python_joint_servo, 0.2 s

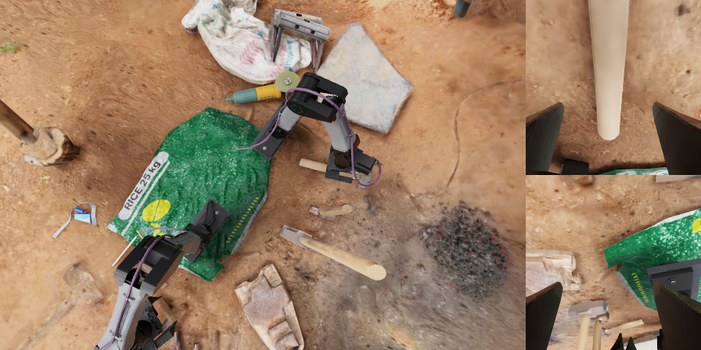R joints -79 95 76 -72 -1 30, 70 -489 233, 1 3 -100, -95 31 0, 87. L joints 5 98 40 -21 -3 -16, 249 263 78, 18 7 -98, 37 -93 0, 86. Camera 160 -84 1160, -10 14 -98, 81 58 0
right.servo_j([-1.373, 1.659, 1.320, -1.255, -0.013, 0.517])
right.gripper.move(0.087)
left.servo_j([0.093, 1.718, 0.705, -0.373, -0.057, -0.282])
left.gripper.move(0.086)

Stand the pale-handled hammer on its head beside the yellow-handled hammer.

left.servo_j([0.093, 1.765, 0.691, -0.309, -0.056, -0.282])
left.gripper.move(0.081)
